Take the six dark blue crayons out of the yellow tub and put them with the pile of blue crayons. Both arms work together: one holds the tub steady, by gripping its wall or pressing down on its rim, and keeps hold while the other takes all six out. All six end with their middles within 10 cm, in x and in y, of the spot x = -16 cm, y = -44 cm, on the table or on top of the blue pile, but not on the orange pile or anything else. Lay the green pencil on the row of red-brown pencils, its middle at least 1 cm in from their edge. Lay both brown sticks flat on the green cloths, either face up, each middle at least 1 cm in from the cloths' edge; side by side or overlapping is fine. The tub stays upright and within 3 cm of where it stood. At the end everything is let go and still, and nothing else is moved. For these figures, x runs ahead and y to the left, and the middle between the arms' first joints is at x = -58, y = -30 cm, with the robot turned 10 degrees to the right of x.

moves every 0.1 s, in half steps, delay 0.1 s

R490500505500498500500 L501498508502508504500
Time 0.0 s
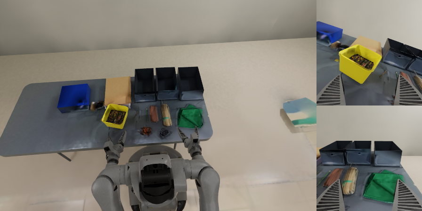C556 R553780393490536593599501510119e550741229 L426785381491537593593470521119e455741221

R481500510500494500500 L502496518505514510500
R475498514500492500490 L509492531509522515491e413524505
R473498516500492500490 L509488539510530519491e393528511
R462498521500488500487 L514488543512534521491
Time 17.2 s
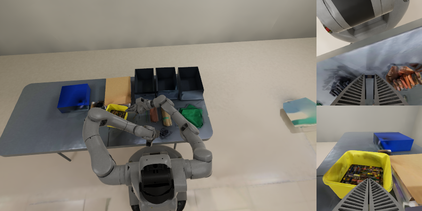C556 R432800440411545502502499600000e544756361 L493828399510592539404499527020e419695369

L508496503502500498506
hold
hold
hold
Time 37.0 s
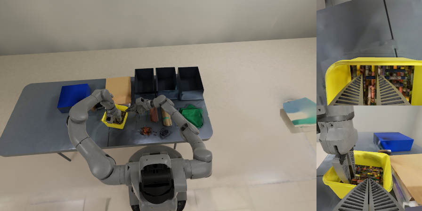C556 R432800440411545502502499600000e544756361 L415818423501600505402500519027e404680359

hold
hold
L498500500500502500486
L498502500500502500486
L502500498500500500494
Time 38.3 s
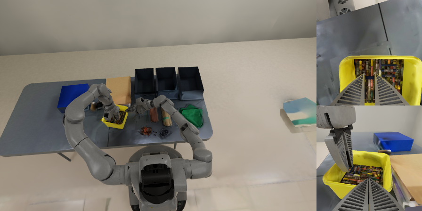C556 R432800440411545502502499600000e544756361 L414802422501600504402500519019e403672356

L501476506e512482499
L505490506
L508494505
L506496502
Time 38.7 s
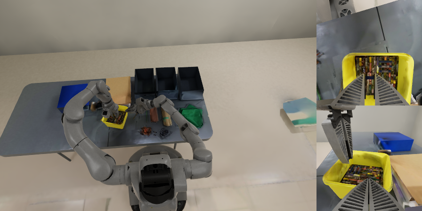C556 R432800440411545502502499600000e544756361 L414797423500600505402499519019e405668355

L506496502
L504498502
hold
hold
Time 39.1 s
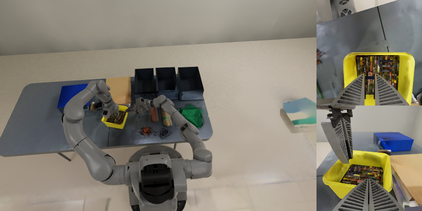C556 R432800440411545502502499600000e544756361 L414797423501600505402500519019e404668354

L525498486504502498500
L551498470510502499500
L555496469512502497500
L557494469514502497500
L557494467514502497500
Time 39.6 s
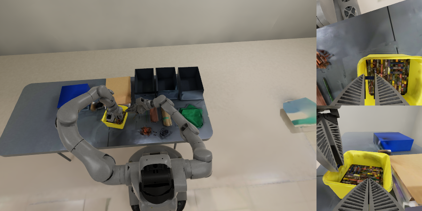C556 R432800440411545502502499600000e544756361 L424797418502599511402500521019e399665348

L557494467512502497500
L557496469512502497500
L563500469512502497500
L561502471512502495500
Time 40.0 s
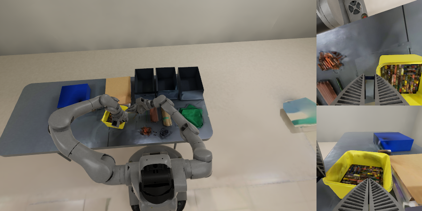C556 R432800440411545502502499600000e544756361 L436797411504598520402499522019e393664342

L560506475510502497500e483516491
L562508479510502499500
L560516475508502497500
L564518481508502497500
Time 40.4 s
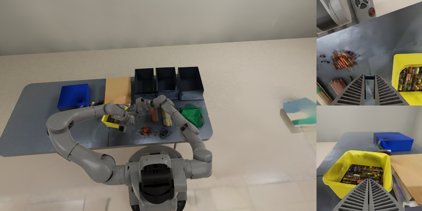C556 R432800440411545502502499600000e544756361 L449798406506596528403500523019e391666341

L565520489508502499500
L561524487506504501500
L563528491506504501500
L567530496
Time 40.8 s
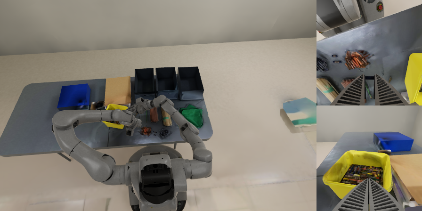C556 R432800440411545502502499600000e544756361 L462801404508594533403500524019e395669347

L563530495504504500500e532534545
L561532495e532538545
L563540495502502498500
L558536499
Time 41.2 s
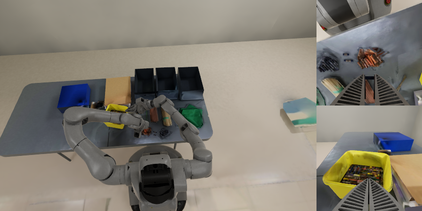C556 R432800440411545502502499600000e544756361 L475806405509593536403500525019e403674356

L560534503502502500500
L564536505504504500500
L560536501
L552544506
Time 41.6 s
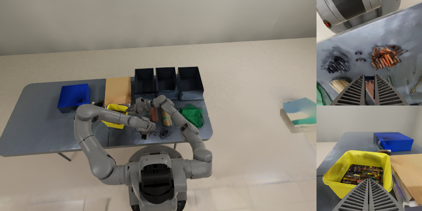C556 R432800440411545502502499600000e544756361 L487812406510592538404500527019e413680364

L543556514502502500500
L533546511
L516538501
L506534501
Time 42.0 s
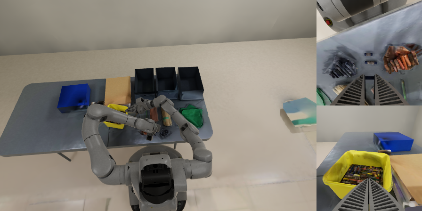C556 R432800440411545502502499600000e544756361 L495821408511592539404499528019e421687369

L502530500
L502524500
L502520500
L502516500
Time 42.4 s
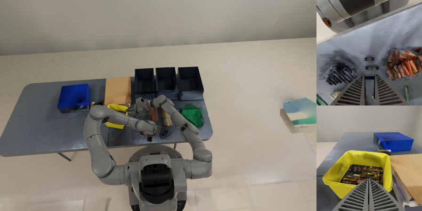C556 R432800440411545502502499600000e544756361 L495826408511592539404499528019e423691370

L500508502500500500514
L500504502500500500511
L500502502502500500506
hold
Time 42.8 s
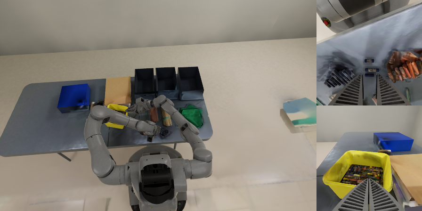C556 R432800440411545502502499600000e544756361 L495828408511592539404500527029e423692370

hold
hold
L497470494
L491438489
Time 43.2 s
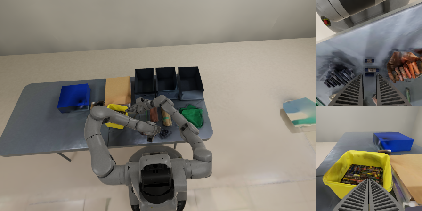C556 R432800440411545502502499600000e544756361 L495827408511591539404499527029e422691369

L462422493498500500500
L436424497
L428442502498496500500e423458455
L429458504e429474458
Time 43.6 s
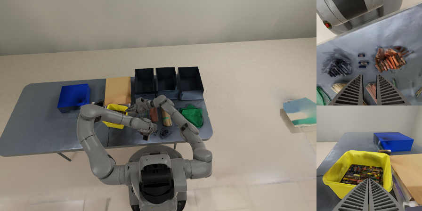C556 R432800440411545502502499600000e544756361 L487814405510592538404499528029e413681364

L434470502496496500500
L435470505498498502514
L433468504498498502514
L438468503498498500508
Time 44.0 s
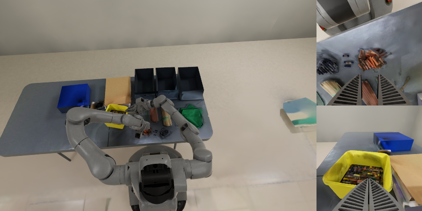C556 R432800440411545502502499600000e544756361 L473808405509593536404499526039e401677356

L435468507498498500500e444492447
L433470508496498500500e446496447
L433474508
L431474514498496500500
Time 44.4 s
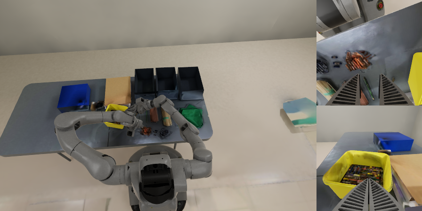C556 R432800440411545502502499600000e544756361 L460803405508594533403500526043e391674346

L428474518496496502500
L432476520
L434480520496496502500
L432482524494496501500
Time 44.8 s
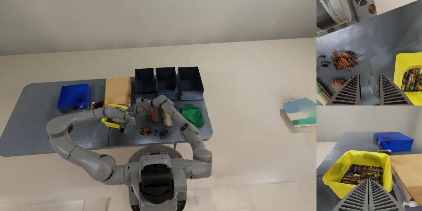C556 R432800440411545502502499600000e544756361 L446799407507595530403499524043e386673339

L434484524494498501500
L434488524492498501500e493506493
L431490530492498501500e498506502
L434500524490496501500
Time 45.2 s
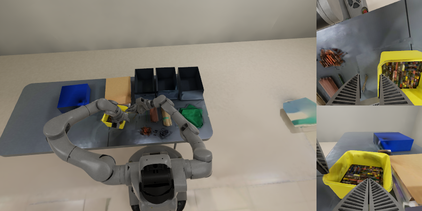C556 R432800440411545502502499600000e544756361 L433796413506597525403500523043e385672337

L435498529492496503500
L435498535492498503500
L439500533490498501500
L439500533490498503500
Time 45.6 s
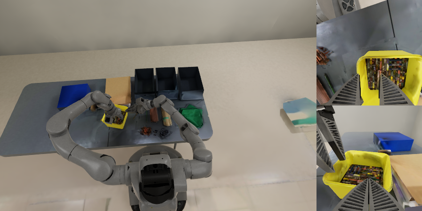C556 R432800440411545502502499600000e544756361 L420795419504598519402500521043e388672340

L437502533490498503500
L441502531490498503500
L445522527492498503500
L454536526492500501500
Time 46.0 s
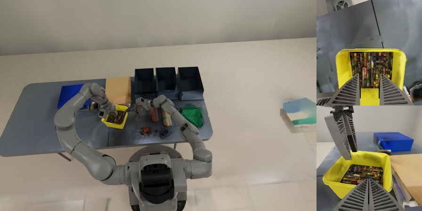C556 R432800440411545502502499600000e544756361 L408796426502599513402500520043e394673348

L460540519492500501500
L481542508
L498540502e522506520
L500534502e519502514
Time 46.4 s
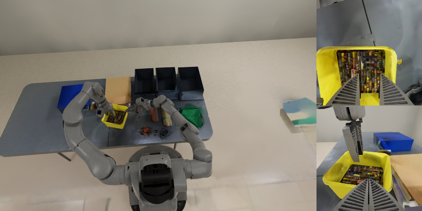C556 R432800440411545502502499600000e544756361 L401804429501600508402499520043e399677355

L507512515
L505512508
L504516502
L502516502
